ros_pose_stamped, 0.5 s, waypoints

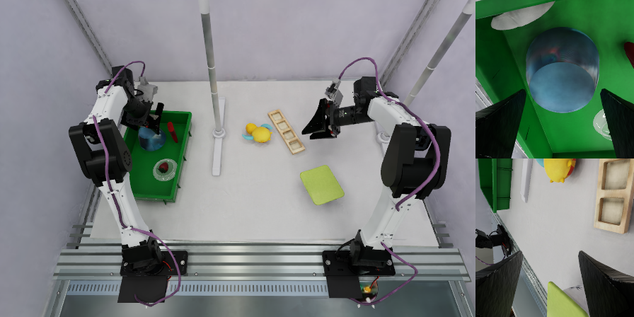R 389 -191 135, 22 83 -52, 23 -56 -80, 63. L 463 389 75, 30 -7 -95, -23 -97 0, 84. Camera -118 20 847, 50 3 -87, 0 -100 -4
right_pose: {position: {x: 0.3890, y: -0.1909, z: 0.1351}, orientation: {x: -0.870, y: -0.050, z: -0.154, w: 0.466}}
right_gripper: {position: 0.0634}
left_pose: {position: {x: 0.4628, y: 0.3890, z: 0.0750}, orientation: {x: 0.981, y: -0.116, z: 0.157, w: 0.016}}
left_gripper: {position: 0.0844}

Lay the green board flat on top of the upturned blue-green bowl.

right_pose: {position: {x: 0.3886, y: -0.1905, z: 0.1346}, orientation: {x: -0.867, y: -0.051, z: -0.153, w: 0.472}}
right_gripper: {position: 0.0638}
left_pose: {position: {x: 0.4298, y: 0.3621, z: 0.1644}, orientation: {x: 0.944, y: -0.199, z: 0.261, w: -0.027}}
left_gripper: {position: 0.0841}
